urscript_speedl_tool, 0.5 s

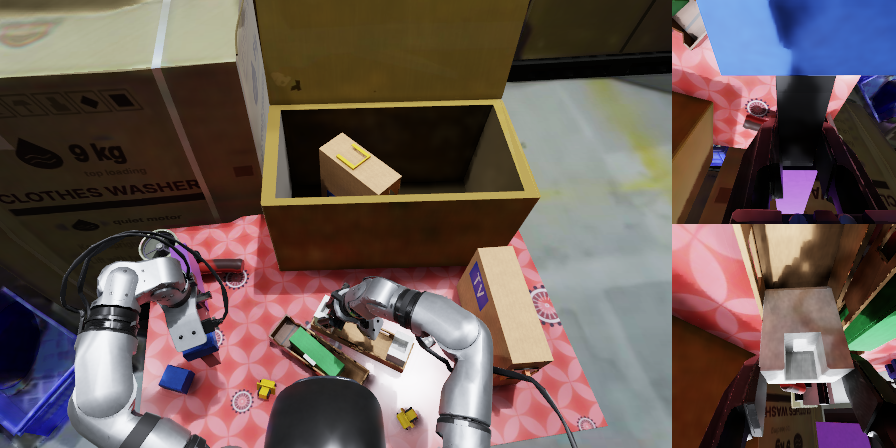R -22 830 328, -45 87 23, -46 -1 -89, 53. L -266 708 288, -6 99 15, -93 0 -37, 22. Camera 899, 0 83 55, 100 0 0

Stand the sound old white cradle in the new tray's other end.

speedl(in_tool([-0.012, -0.001, 0.020, 0.00, 0.00, 0.00]), a=5) # right
rq_move(217) # right
speedl(in_tool([0.000, 0.000, 0.000, 0.00, 0.00, 0.00]), a=5) # left
rq_move(255) # left
